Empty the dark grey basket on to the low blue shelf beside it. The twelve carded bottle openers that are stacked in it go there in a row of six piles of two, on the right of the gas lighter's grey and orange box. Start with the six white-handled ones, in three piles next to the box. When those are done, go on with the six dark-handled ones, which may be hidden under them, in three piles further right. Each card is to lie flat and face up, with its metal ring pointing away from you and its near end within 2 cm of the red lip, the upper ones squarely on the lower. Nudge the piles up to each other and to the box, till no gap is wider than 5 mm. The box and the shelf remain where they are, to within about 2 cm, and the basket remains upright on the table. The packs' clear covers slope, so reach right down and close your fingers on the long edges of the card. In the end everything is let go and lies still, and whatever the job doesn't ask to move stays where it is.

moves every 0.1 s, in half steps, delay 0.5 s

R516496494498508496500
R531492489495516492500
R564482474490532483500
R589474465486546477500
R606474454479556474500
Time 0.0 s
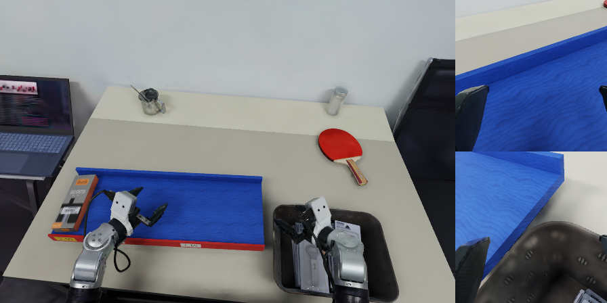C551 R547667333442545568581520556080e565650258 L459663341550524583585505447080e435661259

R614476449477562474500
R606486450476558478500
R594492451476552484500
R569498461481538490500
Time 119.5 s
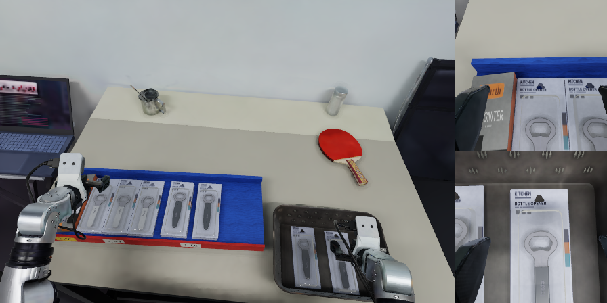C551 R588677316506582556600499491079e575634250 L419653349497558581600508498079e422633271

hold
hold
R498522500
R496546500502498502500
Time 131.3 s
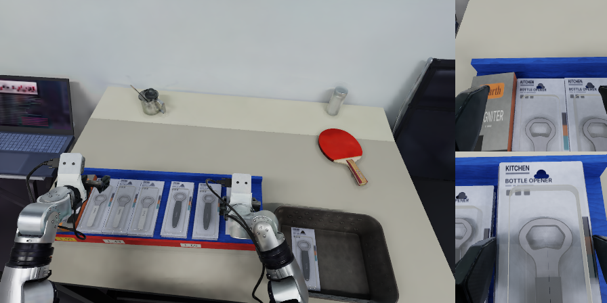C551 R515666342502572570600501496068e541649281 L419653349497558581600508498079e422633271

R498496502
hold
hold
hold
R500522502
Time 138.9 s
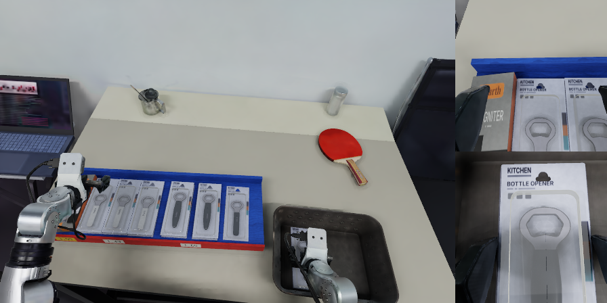C551 R563692318506576564599501490068e566653246 L419653349497558581600508498079e422633271

R500494498
R500486500
R500472500
R500458504
R501448510
R502440516508500501500
R502454516508500501500
R499468514508500501500
R499476514508500501500
R502476516510500501500
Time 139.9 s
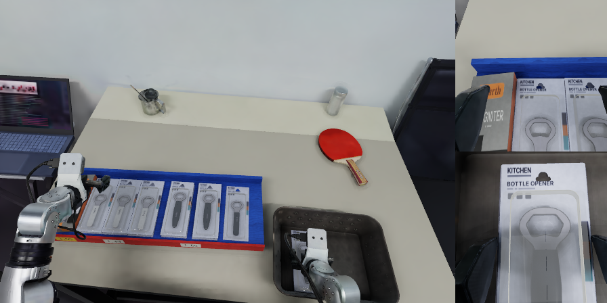C551 R563691316506580560599500490068e566653247 L419653349497558581600508498079e422633271

R502478516510500501500
R502476518510500501500
R501482514508500501500
R501490508
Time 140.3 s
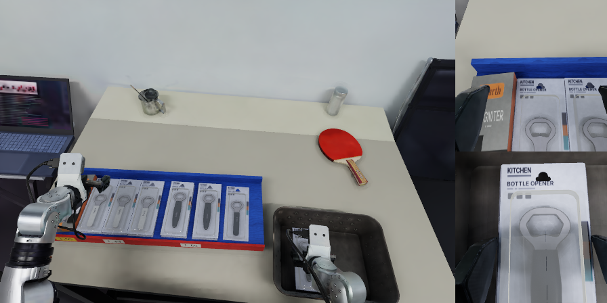C551 R563687316506580560600500490068e567652248 L419653349497558581600508498079e422633271

R500494504
hold
hold
hold
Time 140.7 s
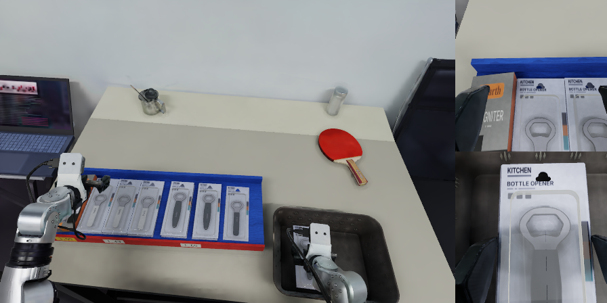C551 R563685317506578562599500490068e567652248 L419653349497558581600508498079e422633271

hold
R500482500
R500462502
R498436502
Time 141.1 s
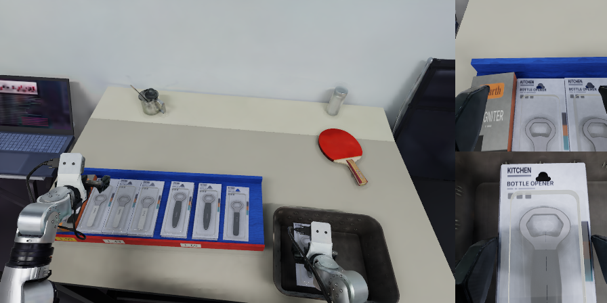C551 R563684318506577563599500490068e567651249 L419653349497558581600508498079e422633271

R498420500
R492422499500500502500e526450516
R488432499502498504500e529444505
R471460511512498503500
R452478523524494504500
R447490529526496501500
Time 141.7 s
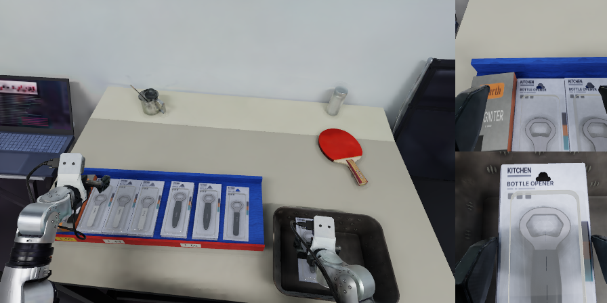C551 R564675319507576564599500490068e568649251 L419653349497558581600508498079e422633271

R449494533522498498500
R441500536510498497500
R433508535498498498500
R415514538488498499500
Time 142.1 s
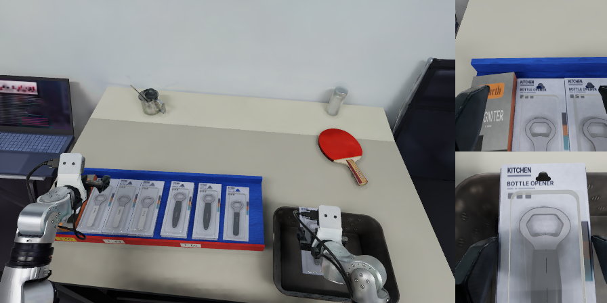C551 R561664320506573568600500491068e571643253 L419653349497558581600508498079e422633271

R400522542480500500500
R390524543476498500500
R392528543476498498500
R401528538478500498500
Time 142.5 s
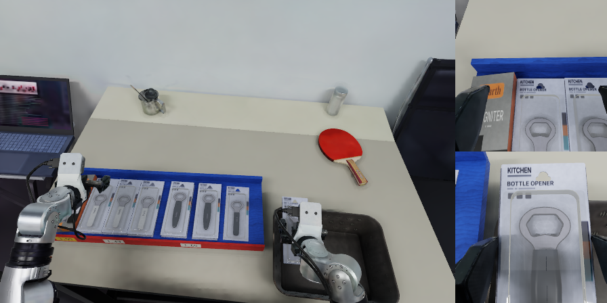C551 R549662328505563577600501494068e565648260 L419653349497558581600508498079e422633271

R409524537480500496500
R437518530485502495500
R456516522489502495500
R477512510494500497500
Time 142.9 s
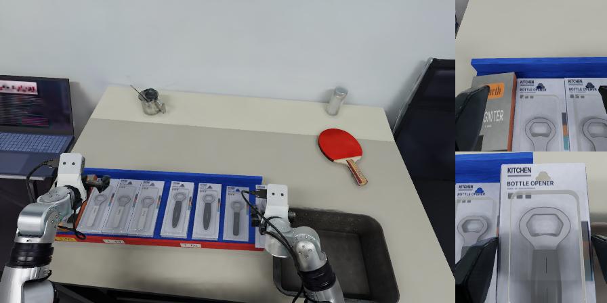C551 R532662335502569572600502495068e556648273 L419653349497558581600508498079e422633271

R486504503
R492500501
R492498501
R492498501
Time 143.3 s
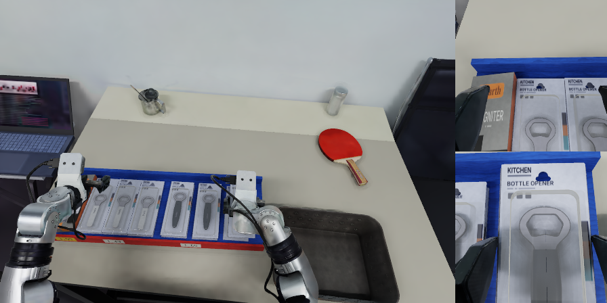C551 R517665341502576565600502495068e545645282 L419653349497558581600508498079e422633271

R490496501
R494498501
hold
hold
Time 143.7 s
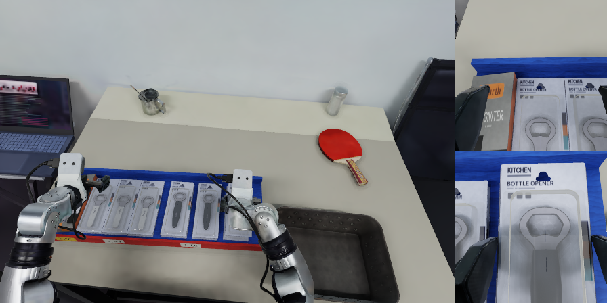C551 R516667342503577563600501494068e543644283 L419653349497558581600508498079e422633271

hold
hold
R498518504502502500500
R499536508502504500500
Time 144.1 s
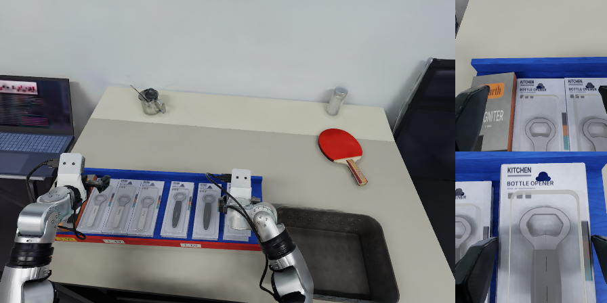C551 R515666342503577563600501495068e542644284 L419653349497558581600508498079e422633271

R503544506
R504540504
R502524502
R502512502
R500506500500502500514
R500504498500502500506
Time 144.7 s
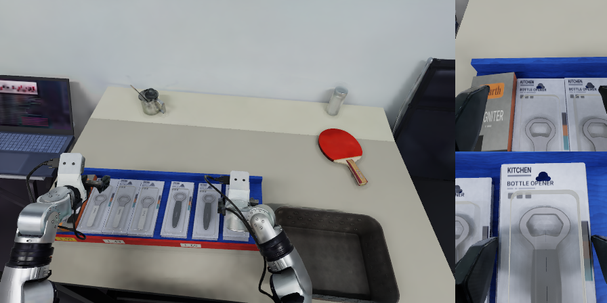C551 R515670343503577564600500495068e542645283 L419653349497558581600508498079e422633271

R502504498
R502504498
hold
hold
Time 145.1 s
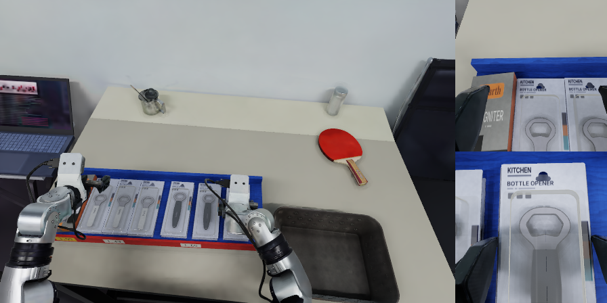C551 R515673343504577564600500494070e542646282 L419653349497558581600508498079e422633271

hold
R500482500
R500462500
R502456496503498510500
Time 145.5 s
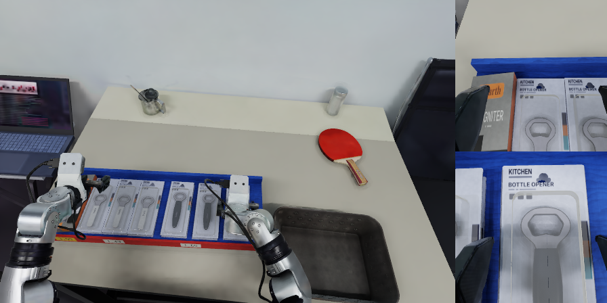C551 R515674343504577564600500494074e542646282 L419653349497558581600508498079e422633271

R503460492506496518500e507508493
R508476483509492535500e523532470
R512486477515490549500
R516486474518490557506
R512480475519490556506
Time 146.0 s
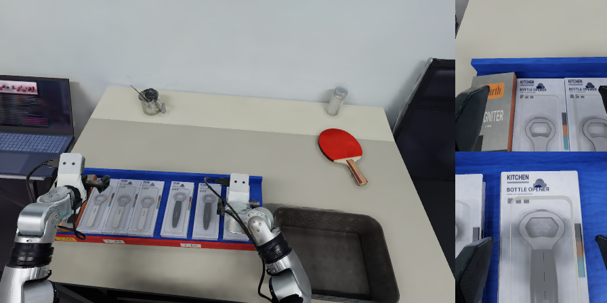C551 R516671343505576564600499493074e542646282 L419653349497558581600508498079e422633271

R504480482515492547500
R501482488511494535500
R498484496506496520500e497512486
R500490498503498510500e493508495
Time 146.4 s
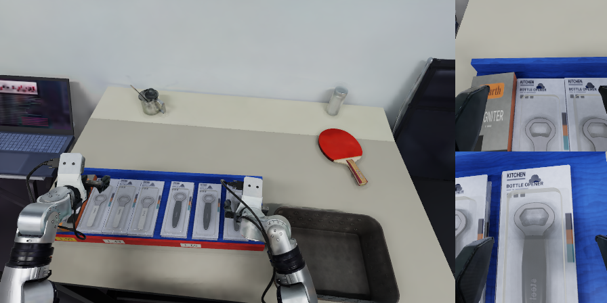C551 R518669339488573567598520496075e546651277 L419653349497558581600508498079e422633271

R502496500
hold
hold
hold
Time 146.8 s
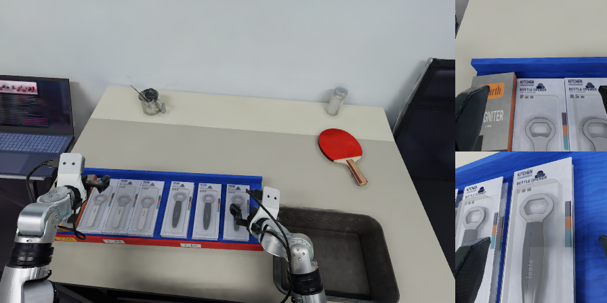C551 R520667336467561572589545502079e551656269 L419653349497558581600508498079e422633271

R496514498
R490528499
R488538499
R486538499
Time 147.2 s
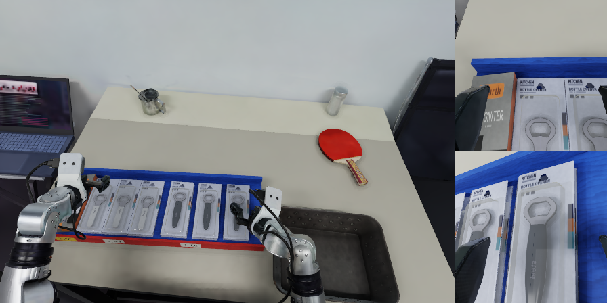C551 R520666336466561572589546503079e551656268 L419653349497558581600508498079e422633271

R490526501
R494512501
R486506499
R474506499
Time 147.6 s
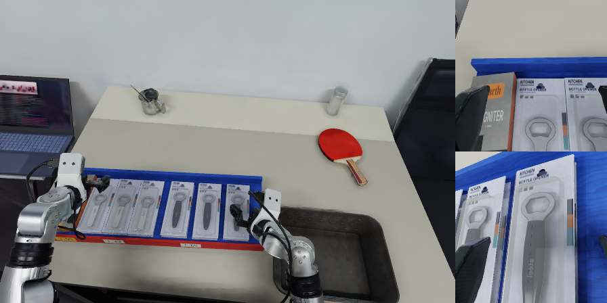C551 R519669336466560572588547503079e550657267 L419653349497558581600508498079e422633271

R466506497
R461506496
R461506496
R459506496
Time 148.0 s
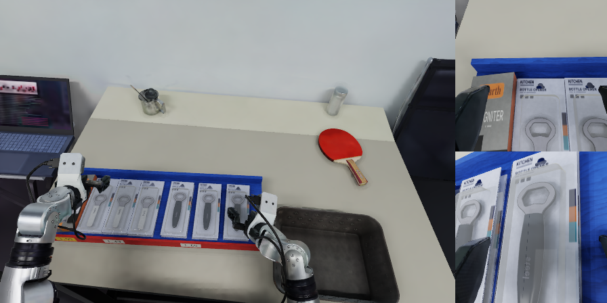C551 R518672336466560572588547503079e549659266 L419653349497558581600508498079e422633271

R461506496
R461506496
R459506496
R457506496
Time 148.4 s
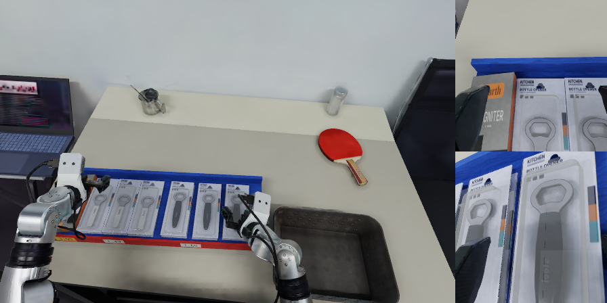C551 R513672337466560573588547502079e546660267 L419653349497558581600508498079e422633271

R457508496
R457508496
R459508496
R459506496
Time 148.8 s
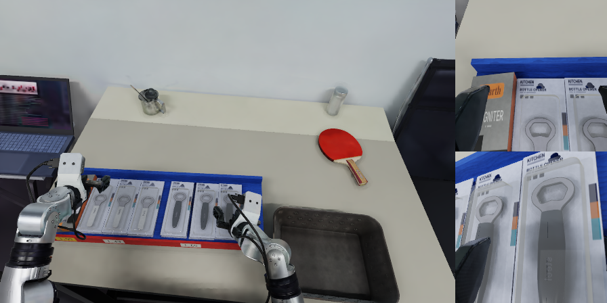C551 R507672337467560573588547502079e542660268 L419653349497558581600508498079e422633271

R471506495
R475506492
R493500489498494500500
R505492489498494500500
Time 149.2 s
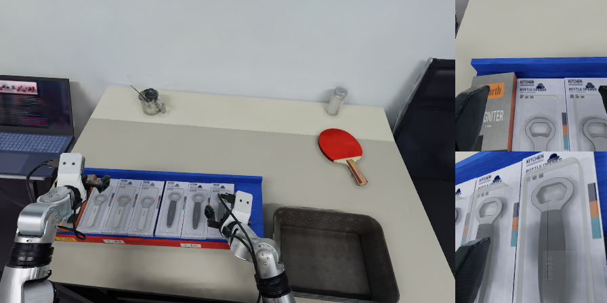C551 R502672337467560573588547502079e538661268 L419653349497558581600508498079e422633271

R513486489498492502500
R522482494
R514486497
R502490496
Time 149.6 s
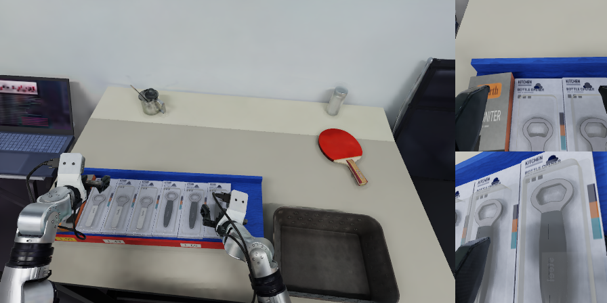C551 R500672338469560574589546500080e537661269 L419653349497558581600508498079e422633271

R496494496
R496496498
R496498498
R496498498
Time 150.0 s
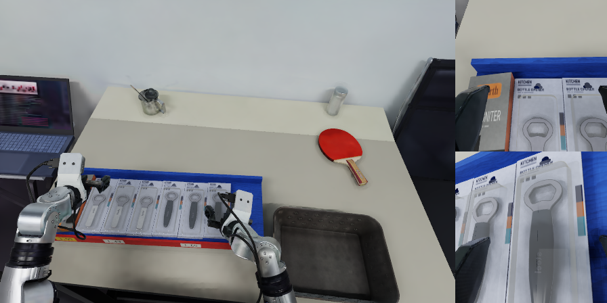C551 R503671336467561572589546502080e539660269 L419653349497558581600508498079e422633271

R496498498
R496498498
hold
hold
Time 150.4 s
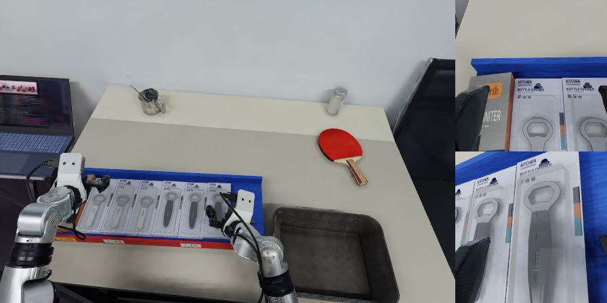C551 R503670336466560572588547503080e539660269 L419653349497558581600508498079e422633271

R500480500503502490500
R504462502506506481500
R521446506508508475500
R539444508507510471500
R566454514507510473500
R584466518506508475500
R605472526506508477500
R616470531504508478500
R615474529504508480500
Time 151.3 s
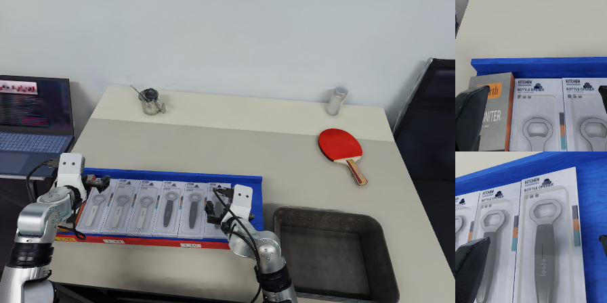C551 R505663337475561576593536502080e539657273 L419653349497558581600508498079e422633271

R607474528502506482500
R580482520503506486500
R562486516501506490500
R535494509
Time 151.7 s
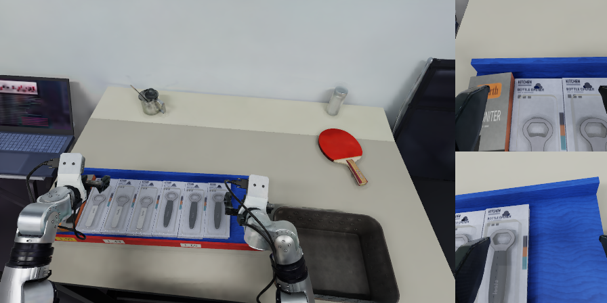C551 R521655341489560580598520499080e546651276 L419653349497558581600508498079e422633271

R523496506
R513498505
R512498503
R512498503
